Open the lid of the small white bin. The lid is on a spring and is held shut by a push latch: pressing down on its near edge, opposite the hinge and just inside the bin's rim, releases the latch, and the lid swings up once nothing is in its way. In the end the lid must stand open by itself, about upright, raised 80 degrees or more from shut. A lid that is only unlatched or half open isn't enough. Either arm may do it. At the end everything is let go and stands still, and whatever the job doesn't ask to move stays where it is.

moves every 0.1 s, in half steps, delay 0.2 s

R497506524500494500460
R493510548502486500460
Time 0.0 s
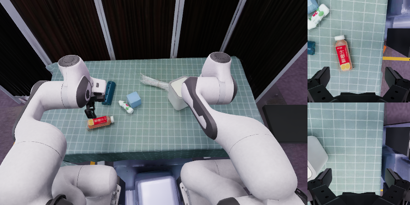C560 R554705360498600496501496400085e559617244 L428703356500600498505498400085e433617239

R488520573502478500460
R484530593498472500460
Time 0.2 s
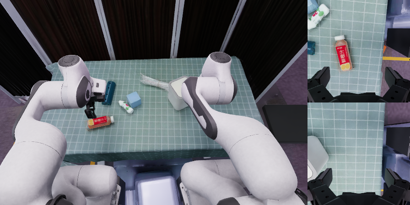C560 R554705361498600498502498400069e559617245 L428703356500600498505498400085e433617239

R483534591496474498460
R484542597494474498460
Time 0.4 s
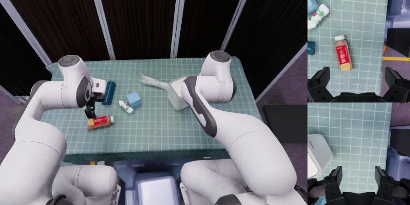C560 R553705368498600500510500400036e559614251 L428703356500600498505498400085e433617239

R484546601494472498471
R488542593494474498487
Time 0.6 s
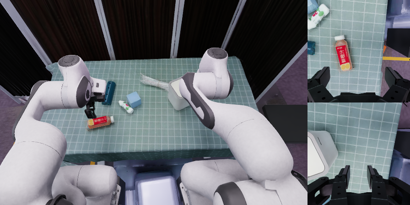C560 R552707372498600500514500401013e559613256 L428703356500600498505498400085e433617239

R488546593496472498500
R490548594496472498500
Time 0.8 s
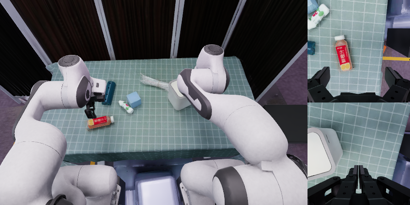C560 R550710380498600500522500402002e558610266 L428703356500600498505498400085e433617239

R491546588498472496500
R491548580498476496500
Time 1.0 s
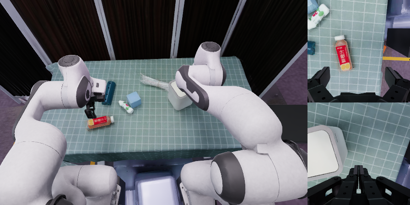C560 R549712385498600500527501404002e558610271 L428703356500600498505498400085e433617239

R494546570498478496499
R496542560498480496499
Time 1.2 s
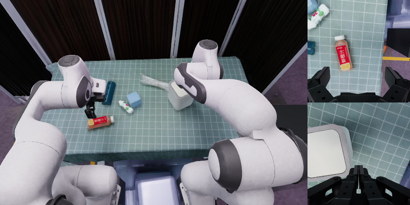C560 R548715390498600500532501405002e558609278 L428703356500600498505498400085e433617239

R499536550498482496499
R500526536498488496499
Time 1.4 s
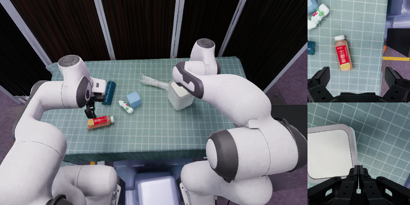C560 R548717394498600501536501407002e557609283 L428703356500600498505498400085e433617239

R500522530498490496499
R500520526498490496499
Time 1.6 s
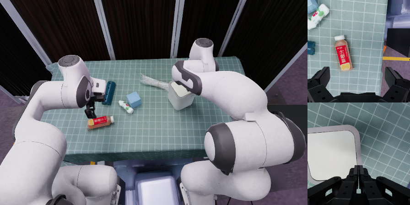C560 R547719397498600500539501408002e557609287 L428703356500600498505498400085e433617239

R500522526498490496499
R500524526498490496499
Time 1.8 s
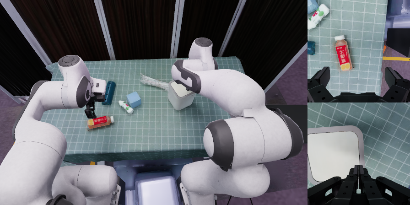C560 R547720398498600500540501408002e557609288 L428703356500600498505498400085e433617239

R502526526498490496499
R502526528498490496499
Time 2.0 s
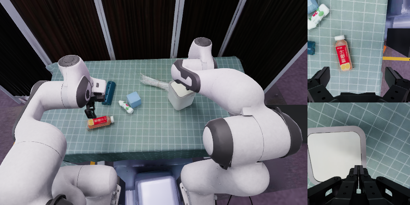C560 R547720399498600501542501409002e557610289 L428703356500600498505498400085e433617239

R503524524498490496499
R503520520498492496499
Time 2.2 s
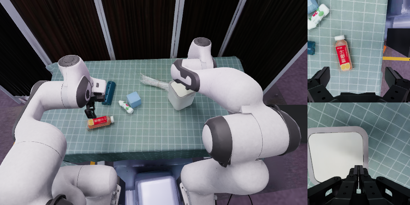C560 R547722400498600501543501410002e556610291 L428703356500600498505498400085e433617239

R503516516498494496499
R503514512
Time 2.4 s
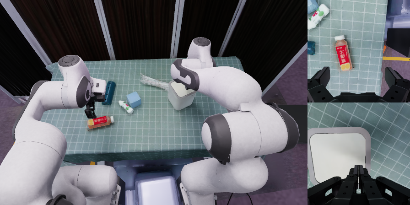C560 R547722401499600501544501410002e556610292 L428703356500600498505498400085e433617239

R503512510
R504510508
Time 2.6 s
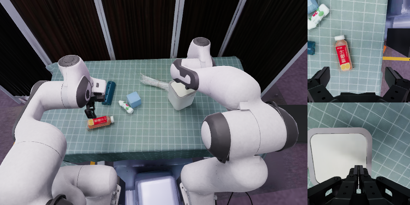C560 R547723402499600500545501411002e556610293 L428703356500600498505498400085e433617239

R502508506
R502506504
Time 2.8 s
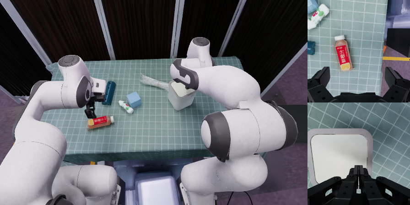C560 R547723402500600500546500411002e556610294 L428703356500600498505498400085e433617239

R500502502
hold
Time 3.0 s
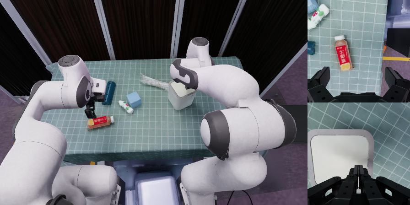C560 R547724403500600500546500411002e556610295 L428703356500600498505498400085e433617239

hold
R500496498
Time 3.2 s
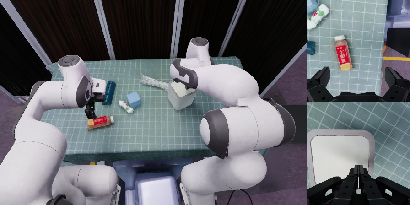C560 R547724403500600500546500411002e556611295 L428703356500600498505498400085e433617239

R500496498
R500498496
R500498496
R500498496
R500498496
R500498496
R502522492
R503546488
R503554488
R502558492
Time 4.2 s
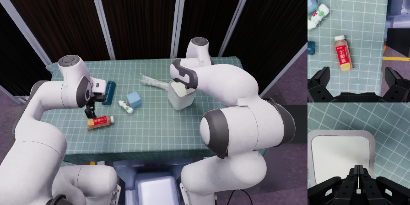C560 R547725403500600500546500411002e556611296 L428703356500600498505498400085e433617239

R502550496
R502542500
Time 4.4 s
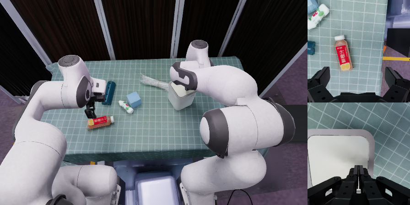C560 R547729402500600500546500411002e556611296 L428703356500600498505498400085e433617239

R502534502
R502530502
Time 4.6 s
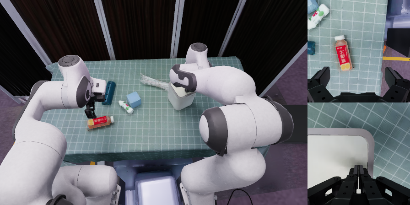C560 R547732401500600500546500411002e556611298 L428703356500600498505498400085e433617239

R502528502
R502530502
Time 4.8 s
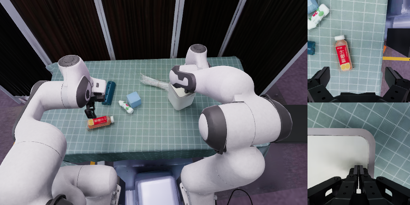C560 R547733401501600500546500411002e556611299 L428703356500600498505498400085e433617239

R502528502
R502528502
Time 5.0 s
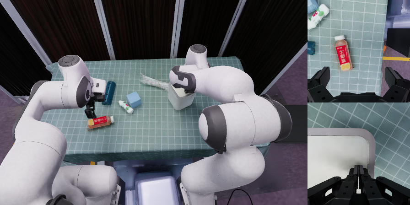C560 R547733401500600500546500411002e556611299 L428703356500600498505498400085e433617239

R502498502
R502468502
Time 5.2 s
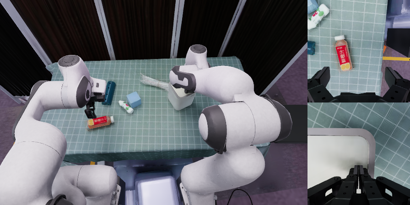C560 R547733401500600500546500411002e556611299 L428703356500600498505498400085e433617239

R504438498
R504408492
R511388481500500502540
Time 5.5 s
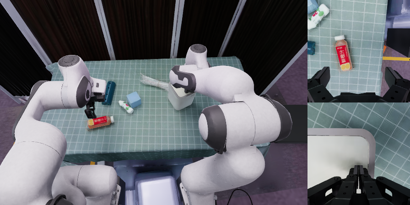C560 R547730402500600500546500411002e556611297 L428703356500600498505498400085e433617239

R516378469500500500540
R521382457500500500540
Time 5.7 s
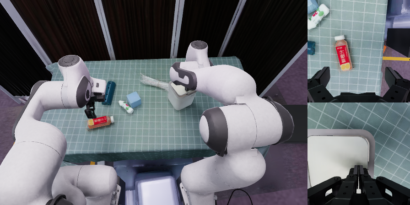C560 R548722402500600500546500411009e556610293 L428703356500600498505498400085e433617239

R523390451500500500540
R521408455500500500540
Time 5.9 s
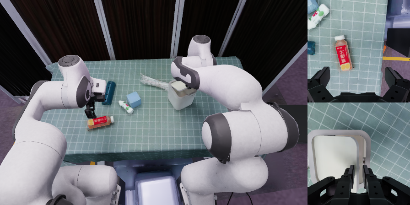C560 R548716401500600500546500411028e557610289 L428703356500600498505498400085e433617239

R518424459500500500540
R514452471500500500532
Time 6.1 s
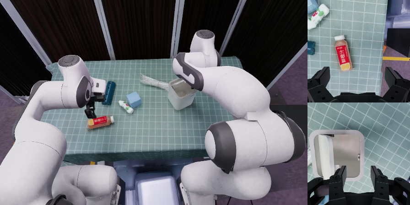C560 R550708398500600500546500411053e558609283 L428703356500600498505498400085e433617239

R511476481498500500519
R509492487498500500507
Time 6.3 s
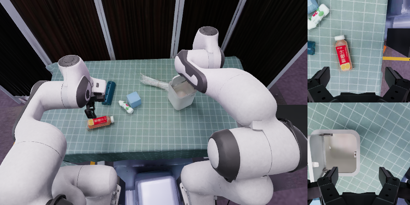C560 R550703396500600501546501411082e559609279 L428703356500600498505498400085e433617239

R507500490
R507500490
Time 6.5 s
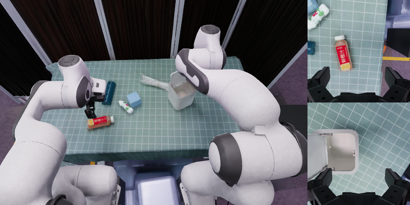C560 R550702395500600501546501411085e559609278 L428703356500600498505498400085e433617239

R507500490
R506500492
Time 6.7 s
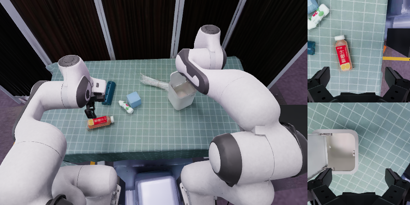C560 R551702395500600501546501411085e559609278 L428703356500600498505498400085e433617239

R504498494
R500498496
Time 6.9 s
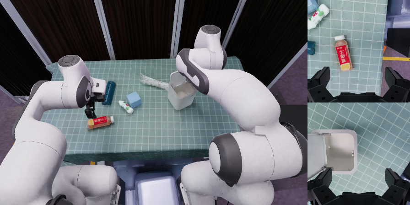C560 R551702395500600500546500411085e559609278 L428703356500600498505498400085e433617239

R496498498
R496498498
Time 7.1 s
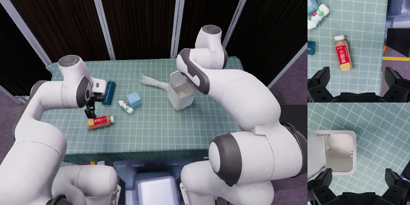C560 R552702394500600500546500411085e559609278 L428703356500600498505498400085e433617239

R496498498
hold
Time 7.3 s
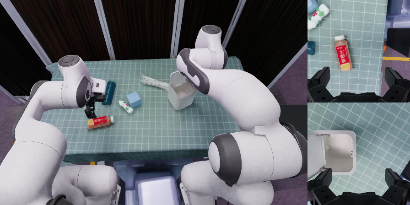C560 R551702394500600500546500411085e558609278 L428703356500600498505498400085e433617239

hold
hold
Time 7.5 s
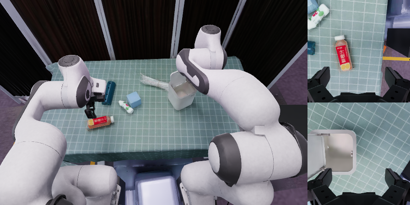C560 R551702394500600500546500411085e558609278 L428703356500600498505498400085e433617239

hold
hold
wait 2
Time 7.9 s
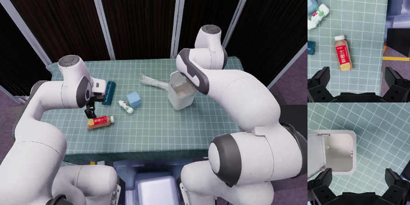C560 R552702394500600500546500411085e558609278 L428703356500600498505498400085e433617239

hold
hold
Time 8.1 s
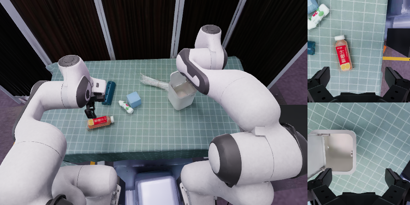C560 R552702394500600500546500411085e558609278 L428703356500600498505498400085e433617239

hold
hold
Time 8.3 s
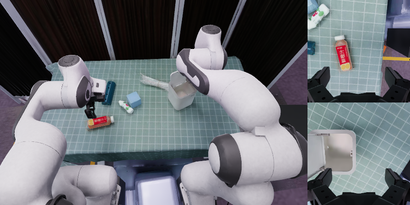C560 R552702394500600500546500411085e558609278 L428703356500600498505498400085e433617239

hold
hold
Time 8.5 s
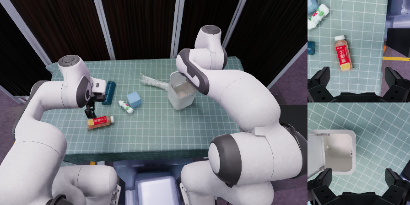C560 R552702394500600500546500411085e558609278 L428703356500600498505498400085e433617239

hold
hold
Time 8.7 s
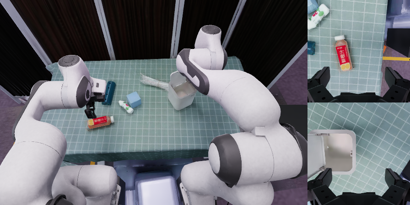C560 R552702394500600500546500411085e558609278 L428703356500600498505498400085e433617239

hold
hold
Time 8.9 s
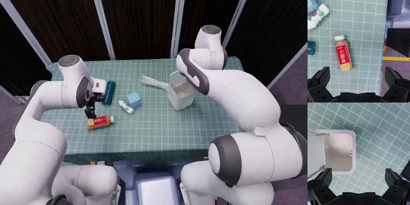C560 R552702394500600500546500411085e558609278 L428703356500600498505498400085e433617239

done
